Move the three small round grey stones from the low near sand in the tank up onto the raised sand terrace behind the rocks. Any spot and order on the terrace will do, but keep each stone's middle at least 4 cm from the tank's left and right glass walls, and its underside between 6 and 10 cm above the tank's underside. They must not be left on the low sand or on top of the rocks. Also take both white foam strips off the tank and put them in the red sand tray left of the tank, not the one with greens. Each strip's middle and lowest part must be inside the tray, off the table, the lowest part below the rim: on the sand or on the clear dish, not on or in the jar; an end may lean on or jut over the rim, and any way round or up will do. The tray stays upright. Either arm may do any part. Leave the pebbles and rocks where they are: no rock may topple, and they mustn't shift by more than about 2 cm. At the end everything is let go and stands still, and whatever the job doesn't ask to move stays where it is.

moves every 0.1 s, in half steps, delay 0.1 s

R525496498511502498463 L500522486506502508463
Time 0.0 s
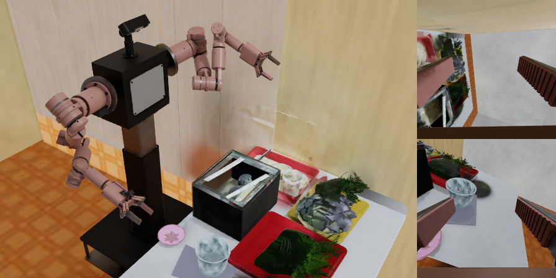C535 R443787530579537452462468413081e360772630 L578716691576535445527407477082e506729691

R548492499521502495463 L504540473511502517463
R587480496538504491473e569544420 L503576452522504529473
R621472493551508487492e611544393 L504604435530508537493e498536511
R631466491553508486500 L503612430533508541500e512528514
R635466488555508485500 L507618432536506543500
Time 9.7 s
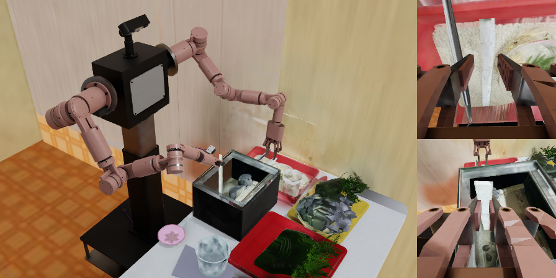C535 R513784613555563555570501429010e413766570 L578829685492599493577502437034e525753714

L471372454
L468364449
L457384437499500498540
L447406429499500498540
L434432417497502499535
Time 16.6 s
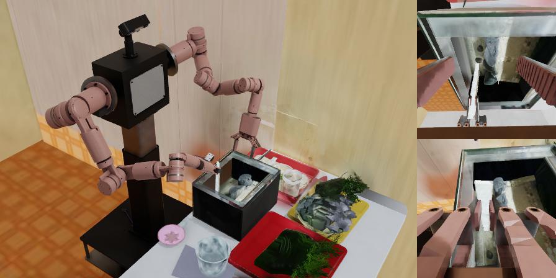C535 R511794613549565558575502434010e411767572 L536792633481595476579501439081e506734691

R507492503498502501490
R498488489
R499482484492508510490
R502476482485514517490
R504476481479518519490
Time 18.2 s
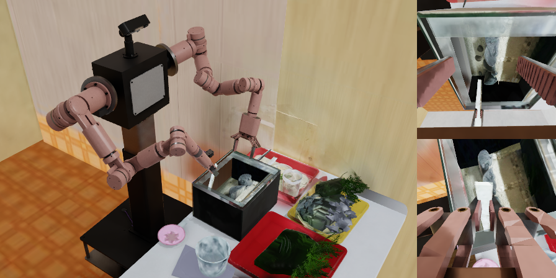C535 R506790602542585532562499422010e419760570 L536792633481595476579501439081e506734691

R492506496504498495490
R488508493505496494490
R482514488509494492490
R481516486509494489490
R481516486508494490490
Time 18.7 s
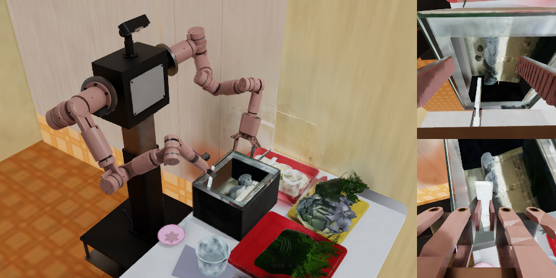C535 R503792600546580539565499424010e414764568 L536792633481595476579501439081e506734691

R480514489509494492490
R491510494507496493490
R499506498505498497490
R507502503508500497490
R514498507508500494490
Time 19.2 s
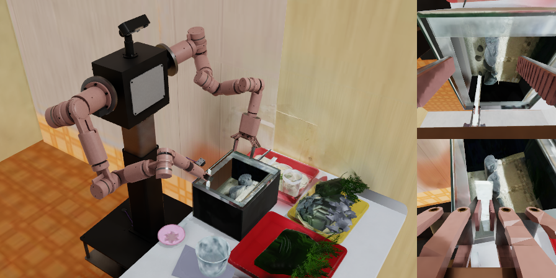C535 R500795599549574545568499427010e406769566 L536792633481595476579501439081e506734691

R517496510508500494490
R517496510509500496490
R517498510509500496490
R517498510511500495490
R518498512511500495490
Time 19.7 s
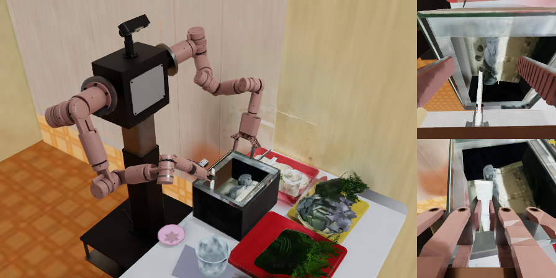C535 R505794601553568551568502427010e406770568 L536792633481595476579501439081e506734691

R518498509508500494490
R516498509505500497490
R511500509504502499490
R502496503
R494492495
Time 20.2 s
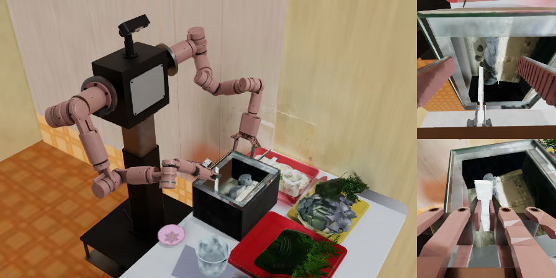C535 R509794603555563555568505427010e407770570 L536792633481595476579501439081e506734691

R493484490
R494478492
R496476493
R496474493
R497474495
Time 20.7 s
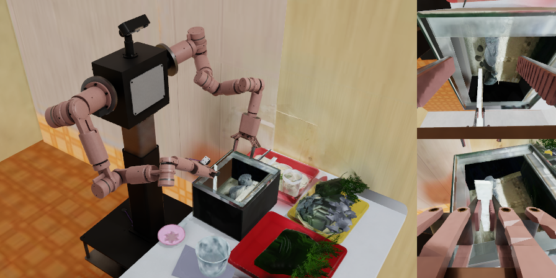C535 R507789602555562556568505427010e407769569 L536792633481595476579501439081e506734691

R498476494
R499482496
R501488497
R499494498
hold
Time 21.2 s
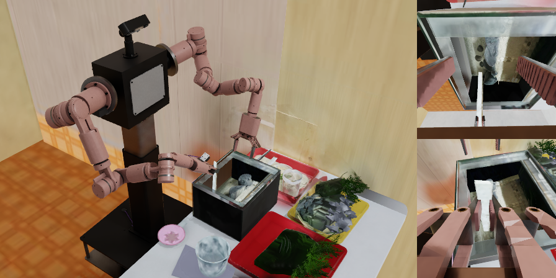C535 R507785601555562556568505427010e409768568 L536792633481595476579501439081e506734691

hold
hold
R502492499505498494490 L499500498497500502470
R503484498510496490490 L499498498493500504470
R505474497517496486490 L499496496490500510478
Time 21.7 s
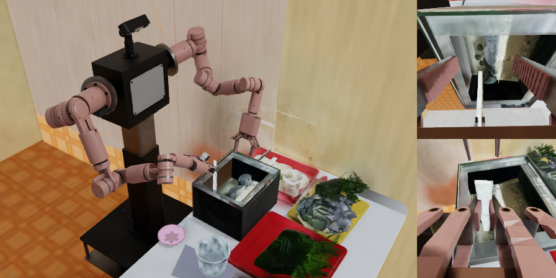C535 R507783601556559558569505428010e408769568 L536791632480595475579500439063e506734691

R508464494524494479490 L497492492485500513500
R508466494526494478490 L498490494482498512500
R508468494529494478490 L500492493482498512500
R508468497529494478490 L500494493485500513500
R511468495528496476490 L500492493483500514500
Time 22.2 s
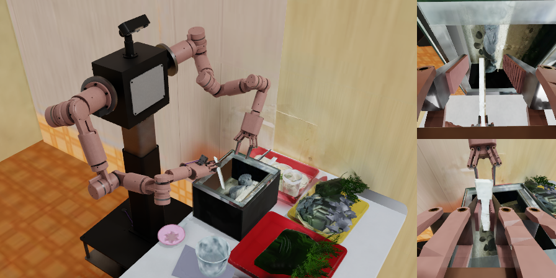C535 R509774600561532572575506434010e406770568 L535789630470587462579500439049e507737693

R512470497525496476490 L498490494482500512500
R512472497525496476490 L499492496482500512500
R512472497526496475490 L500492493483498514500e518520516
R512472497525496476490 L500492493485498513500e520520518
R509480496520496484490 L502496499488500508500
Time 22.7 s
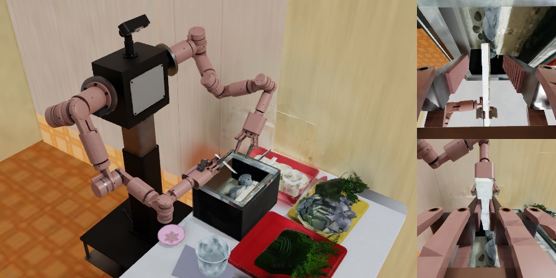C535 R512766599562499579579503438010e409769571 L534787628459575448579501439049e511740696

R508488497512498489490 L502496499492500506500
R504492499505500494490 L501496497495500503500
hold
hold
hold
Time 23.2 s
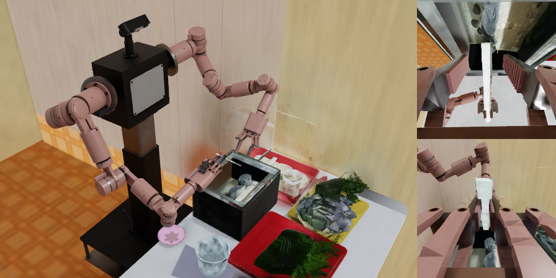C535 R513763598560488579580502440010e413767571 L534786628457571445579501439049e512741697

L497508495
L492514488
L484524480
L476534472
L478534474500500500460
L479532476500500500460e494518509
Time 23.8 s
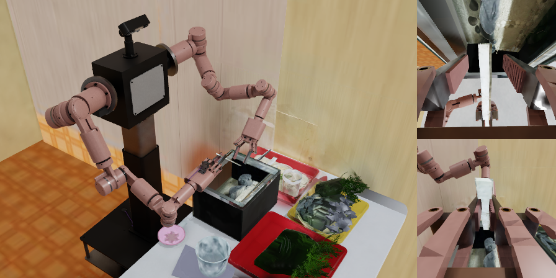C535 R514763598560488579580502440010e413767571 L531792623457571444579500439043e510743697

L488518486500500500471e501514509
L495510496501500502490
hold
hold
hold
